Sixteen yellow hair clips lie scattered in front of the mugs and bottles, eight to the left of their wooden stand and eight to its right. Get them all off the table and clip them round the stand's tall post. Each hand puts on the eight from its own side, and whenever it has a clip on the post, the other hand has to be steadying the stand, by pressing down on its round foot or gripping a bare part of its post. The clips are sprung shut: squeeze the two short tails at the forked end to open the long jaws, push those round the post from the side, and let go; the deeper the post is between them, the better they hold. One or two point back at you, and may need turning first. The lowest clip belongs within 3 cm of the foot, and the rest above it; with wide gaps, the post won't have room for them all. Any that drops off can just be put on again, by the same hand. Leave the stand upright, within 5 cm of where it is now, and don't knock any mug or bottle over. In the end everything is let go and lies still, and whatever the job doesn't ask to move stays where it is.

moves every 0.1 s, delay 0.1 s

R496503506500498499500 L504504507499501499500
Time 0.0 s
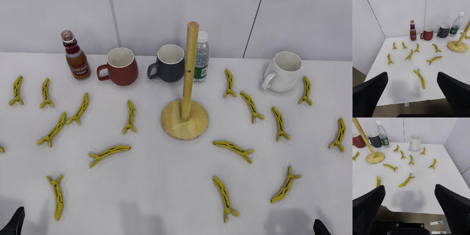C558 R577631275495554584600500507100 L421622280500550587599510494100

R491506513499496499500 L509507513499502497500
R481513529498489497486 L517515526495507492491
R473518543498485496486 L524520536491512486491
R471519547498481495481 L525520536488511486492
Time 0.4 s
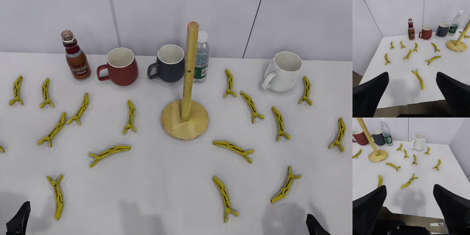C558 R573634280489556582599498514090 L424625284506553585599506490093

R472517545499481496488 L521516531487507490500
R475515541499480497484 L516513525488500497500
R478515534498482498489 L513512523489498499500
R485509526500486499494 L510506515494497501500
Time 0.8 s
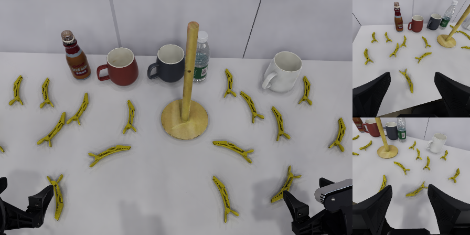C558 R565640294474561575593496535069 L430632294518565574598494482088

R484510528501483500488 L509506513497494503494
R488507520501488500488 L507501512502491504494
R484511523499484499494 L508503518504485506500
R478517534497479498483 L515509531507481507493
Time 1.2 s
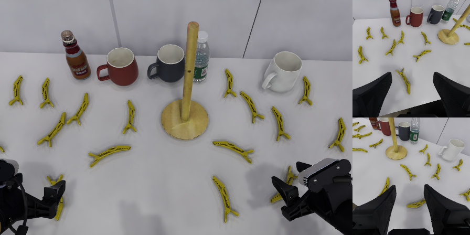C558 R560643303462561570586496551055 L435634297514569571599496484083

R470520547498471497484 L522518540507479507493
R464520556499466496474 L532527549500484503488
R461522559499464496482 L539532555494490497491
R458523559498463496476 L543533560490493494487
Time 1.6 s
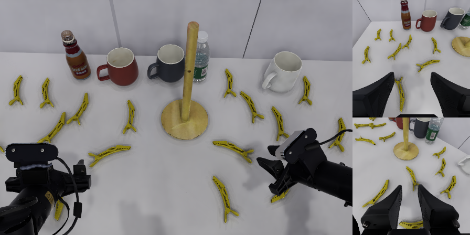C558 R552651318446567552567496575027 L442641309493568573600504506070

R457524557497463497484 L545533561489495493491
R457524554497465497486 L543534561488494495491
R459525551497466497494 L541533559489494495495
R464522543497472497500 L536531551490495496500
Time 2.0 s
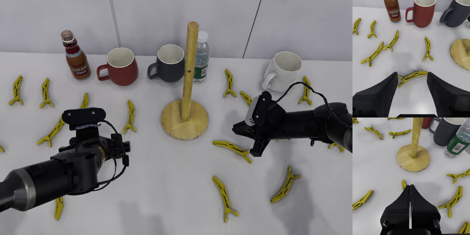C558 R542658338435570529538497593000 L456651327492576564599501511058

R470519536496477498500 L531527544492496496500
R479513523497484498500 L522519531494497497500
R485509514497489499500 L515514521496498498500
R492505505498494499500 L508508510497498499500
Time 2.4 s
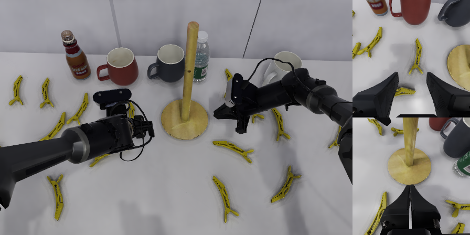C558 R531666354431572508510498599000 L467661342491583556599499516055

R496502500498496500500 L504504504
R498501497 L501502501
R498500497
R499500497
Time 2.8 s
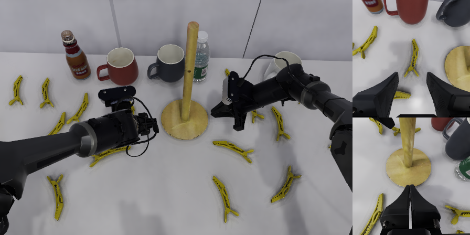C558 R530667355431573505507499600000 L469662344492583554599499517055

R499500497
R499500498
hold
hold
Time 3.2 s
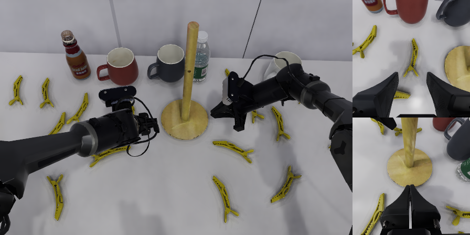C558 R530667355431572504506500600000 L469662344492584554599498517055

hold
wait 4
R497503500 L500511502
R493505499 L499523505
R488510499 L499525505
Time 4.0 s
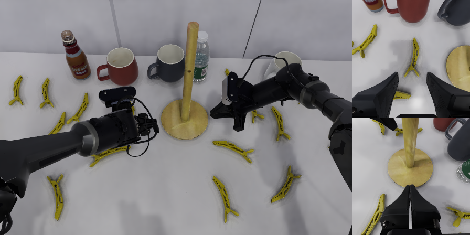C558 R529667354431572503505501600000 L469664344491584553598500518055

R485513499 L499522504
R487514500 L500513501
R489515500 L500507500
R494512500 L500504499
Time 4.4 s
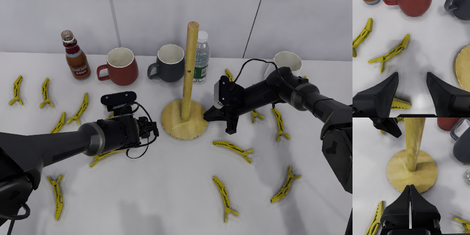C558 R525670354431573502504501600000 L468670346490584553598500519055

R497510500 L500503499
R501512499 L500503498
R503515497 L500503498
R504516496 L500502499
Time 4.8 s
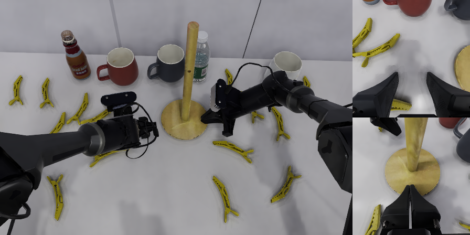C558 R524673354431573503505500600000 L468670346491584553598499518055

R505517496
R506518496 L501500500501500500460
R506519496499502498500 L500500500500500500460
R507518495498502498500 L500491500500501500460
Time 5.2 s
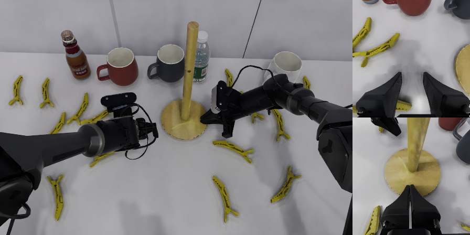C558 R523673354429571504504499600000 L468670346491584554598499518032

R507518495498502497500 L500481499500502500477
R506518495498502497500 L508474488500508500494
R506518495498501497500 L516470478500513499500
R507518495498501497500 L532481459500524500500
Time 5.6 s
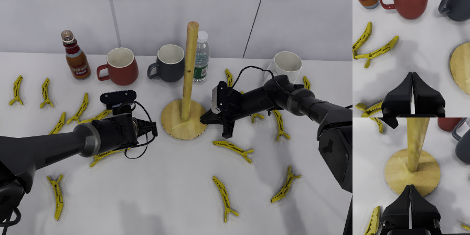C558 R523673354429570505505499600000 L468667345493584554599499515000

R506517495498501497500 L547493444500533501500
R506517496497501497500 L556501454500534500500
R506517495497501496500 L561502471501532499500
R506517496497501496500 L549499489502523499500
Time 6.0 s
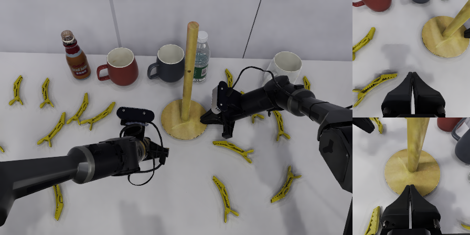C558 R523673354428570505506498600000 L481664331510584553598500482000

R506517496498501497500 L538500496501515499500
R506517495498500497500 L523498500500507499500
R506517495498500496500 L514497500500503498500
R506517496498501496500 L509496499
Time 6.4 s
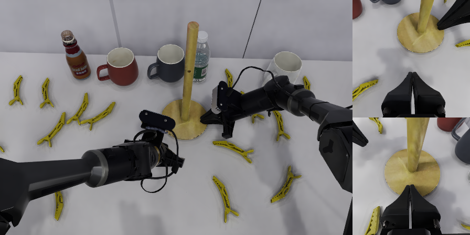C558 R523673354428570505506499600000 L491665329518584551594501466000

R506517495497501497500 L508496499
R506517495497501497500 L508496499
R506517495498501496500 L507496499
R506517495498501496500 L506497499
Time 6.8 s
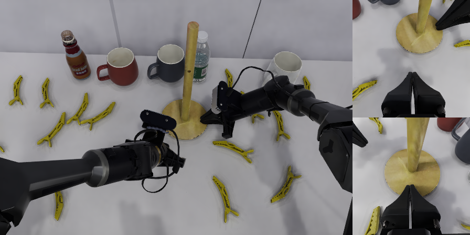C558 R523673354428570505506499600000 L492665329519584551594500465000

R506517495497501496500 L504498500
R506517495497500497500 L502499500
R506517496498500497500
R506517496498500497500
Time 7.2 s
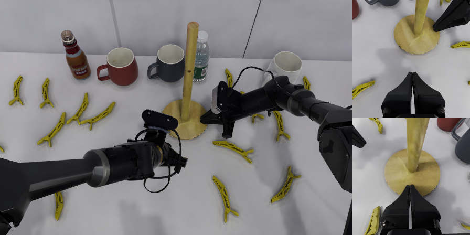C558 R523673354429570505506498600000 L493664329520584551594499465000

R506517495497500497500
R506517495497500497500
R505517495497500497500 L493500499499503501514
R505517495498500496500 L486500499499506501507
R506517495498500496500 L474500498499512501510
R506517496497501497500 L463499497498515501506
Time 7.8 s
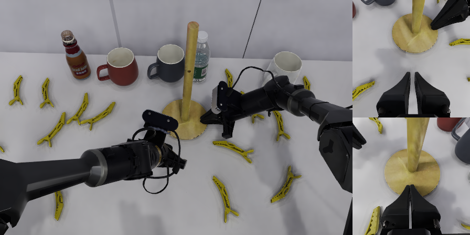C558 R523673354429570505506498600000 L493664329522584550592499461008

R506517496497501497500 L462499497499517501512
R506517495497500497500 L465499496500517501508
R506517495497500497500 L468499496501516502510
R506517495497500497500 L470499496502516503507
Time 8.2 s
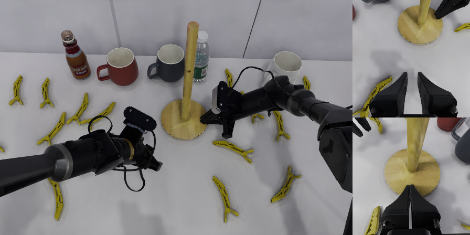C558 R523673354429570505506498600000 L482664329529586543584499446020

R506517495498500496500 L470499496501516503510
R505517495498500496500 L470499496500516503507
R506517495497500497500 L468499495499517502511
R506517496497501497500 L467500492498518502508
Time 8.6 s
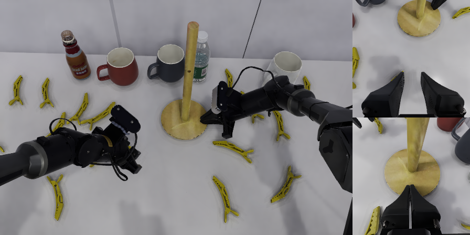C558 R523673354429570505506498600000 L473664329535586538572502431032

R506517495497501497500 L461501490497523501516
R505517495497500497500 L456501489497527501512
R506517495497500497500 L451500487497530501510
R506517495497500497500 L449498486497530501500
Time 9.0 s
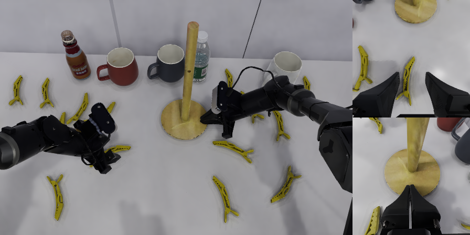C558 R523673354429570505506498600000 L459663329541587527552502414052

R506517495497500497500 L460497489498523500500
R505517496498501496500 L471499491497516500500
R505517495498500496500 L485501492497510500500
R506517495497500497500 L493502493497505500500
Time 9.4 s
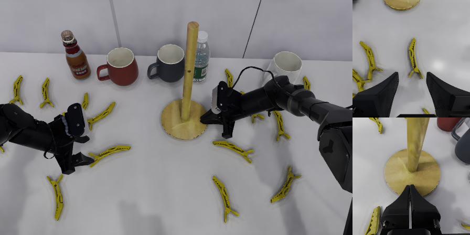C558 R523673354429570505506498600000 L446662328545588517531502405055

R506517495497500497500 L497502494498502500500
R506517496497501497500 L498501495
R506517495498500497500 L498501495
R506517495497500497500 L498501495
R505517495497500497500 L499501495
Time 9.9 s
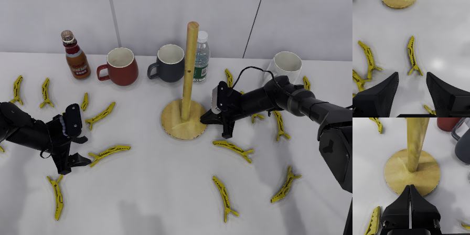C558 R523673354429570505506498600000 L446662328546588515528502404055

R505517495497500497500 L499501496
R505517495497500496500 L500501497
R506517495497501496500 L500501498
R506517496498501497500
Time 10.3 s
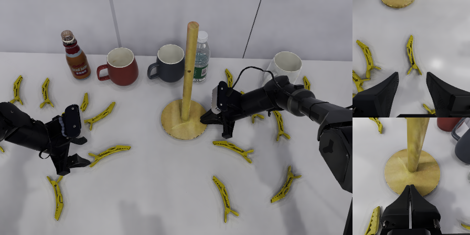C558 R523673354429570505506498600000 L445662327546588514528501404055

R506517496498500497500
R506517495498500496500
R506517495497500497500
R506517495497501497500
R506517495497501497500
R506517495497500497500
R506517495497500496500 L503511500
R506517495497500497500 L507522500
R506517496498500497500 L507524502
R506517496498500496500 L508520504
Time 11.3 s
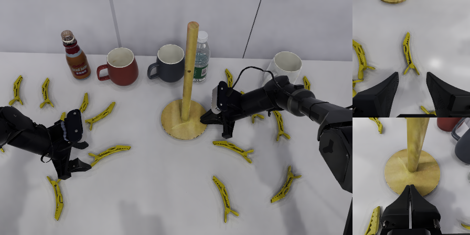C558 R523673354429570505506498600000 L446667325546588512527499404055

R505517495497500496500 L505511505
R506517495497500497500 L504505503
R506517496498500497500 L503502503
R506517495498500497500 L503501503
